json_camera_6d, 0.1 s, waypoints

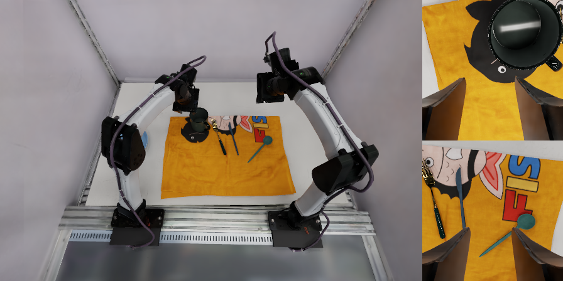R 200 -160 761, -11 -16 98, 99 -7 10, 41. L -104 -132 872, 6 1 100, 99 11 -6, 51. Camera 850, 0 -49 -87
{"right": {"position": [0.200, -0.160, 0.761], "rotation": [-0.057, -0.984, -0.170, 0.992, -0.075, 0.101], "gripper": 0.041}, "left": {"position": [-0.104, -0.132, 0.872], "rotation": [0.108, -0.994, 0.007, 0.992, 0.108, -0.058], "gripper": 0.051}}

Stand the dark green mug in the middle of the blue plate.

{"right": {"position": [0.200, -0.159, 0.762], "rotation": [-0.054, -0.985, -0.162, 0.992, -0.071, 0.105], "gripper": 0.040}, "left": {"position": [-0.104, -0.132, 0.872], "rotation": [0.106, -0.994, 0.006, 0.993, 0.106, -0.057], "gripper": 0.052}}
